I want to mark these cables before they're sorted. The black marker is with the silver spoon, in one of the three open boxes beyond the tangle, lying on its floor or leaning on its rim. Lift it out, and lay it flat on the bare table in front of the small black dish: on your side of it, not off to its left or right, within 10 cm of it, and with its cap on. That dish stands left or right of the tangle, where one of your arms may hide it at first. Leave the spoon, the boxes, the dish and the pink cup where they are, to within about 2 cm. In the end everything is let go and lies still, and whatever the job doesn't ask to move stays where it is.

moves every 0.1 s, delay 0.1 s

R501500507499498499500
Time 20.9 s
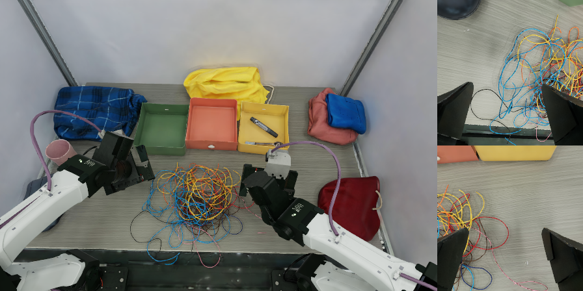C557 R539684338511552585599505485092 L447686339506583556593474527093

R503499514498495498500
R505499528496490497495
R504495540495485496495
R497490541497483497500
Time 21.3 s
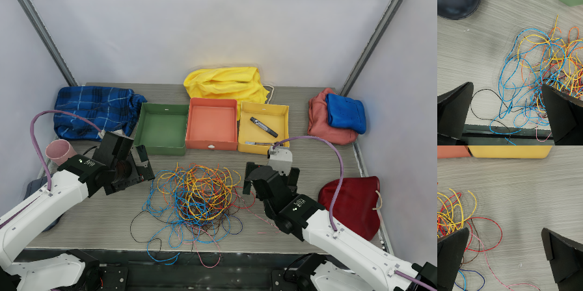C557 R543688341512557581599501485090 L447686339506583556593474527093

R491484547499479498500
R489481550500477499500
R491482551500478499500
R495484554500478498492
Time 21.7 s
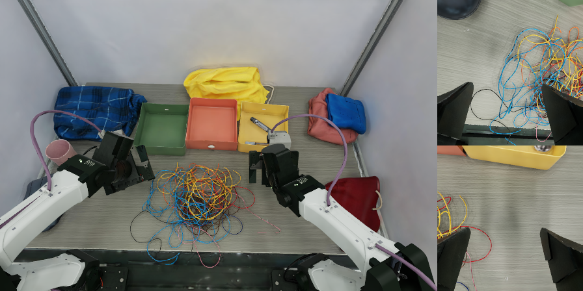C557 R546690351504565576600496498088 L447686339506583556593474527093

R494485553500476498492
R494486552500477498494
R496488552500477497495
R497490550499477496500
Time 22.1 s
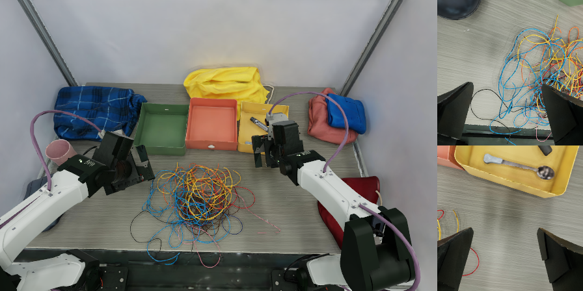C557 R548690366494570571599494515080 L447686339506583556593474527093

R499493546498478496500
R501495546497478496500
R502497545496478496500
R502498543496479496500
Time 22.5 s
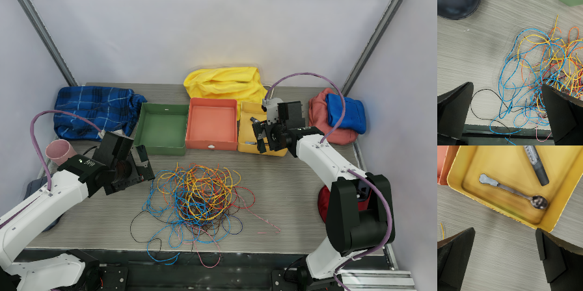C557 R550691380485574565595491531076 L447686339506583556593474527093

R503500543495479495494
R503502541495478495494
R503502539495479495495
R503503534495480496500
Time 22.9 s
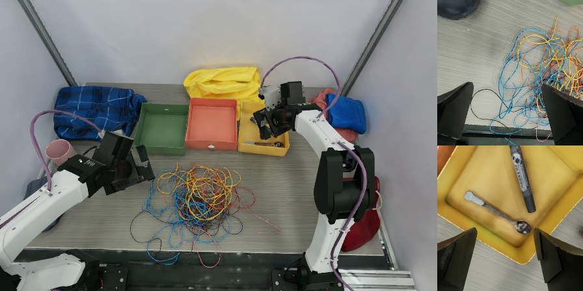C557 R552694394479579557587489547071 L447686339506583556593474527093

R503503526494483497500
R501501520495485498500
R501500515496487499500
R500499511497489499500
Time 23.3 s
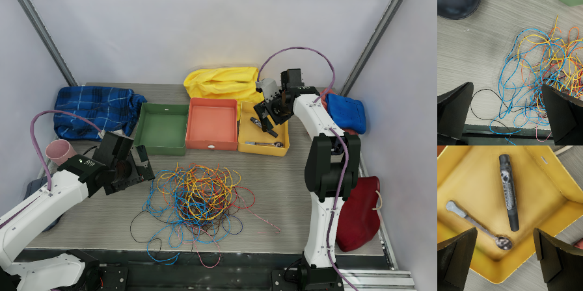C557 R554697404475583550580488559070 L447686339506583556593474527093

R500498509498491500500
R499497509498492500500
R499497508499493501500
R500496509499494501500
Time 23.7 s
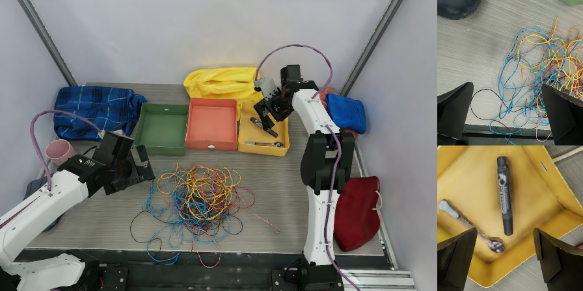C557 R555698407474585545575489565070 L447686339506583556593474527093

R500497508499494501500
R500496509499494501500
R499496506500495501500
R498496502500496502500
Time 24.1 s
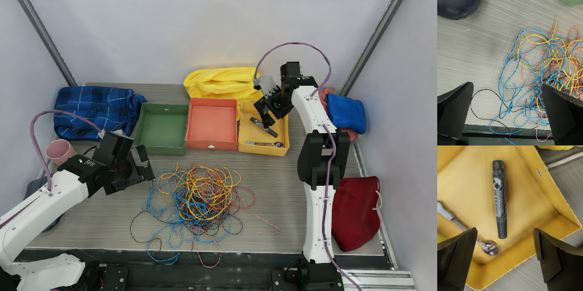C557 R555699410473586543573489568070 L447686339506583556593474527093

R498495500500497502500
R498494501501498502500
R498493502501498502500
R498493503502498502500
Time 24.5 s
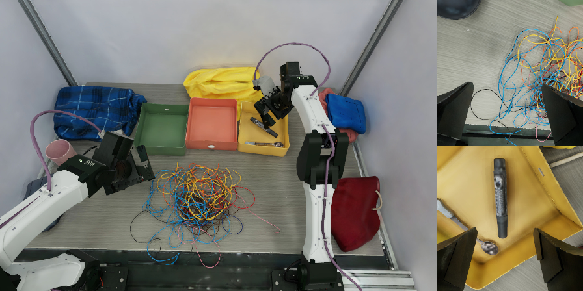C557 R556699409473587541572490569070 L447686339506583556593474527093

R498493504502498502500
R498496503
R499497502
hold
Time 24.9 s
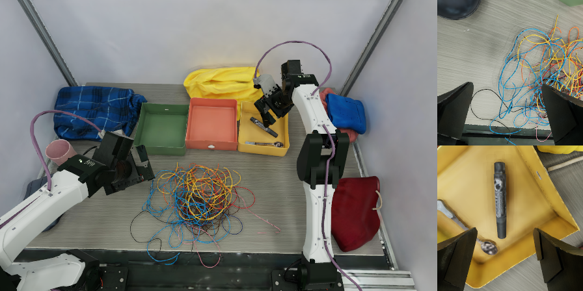C557 R555697410471586542571490570070 L447686339506583556593474527093

hold
hold
hold
R498507501500500499493
R496513501501500499493
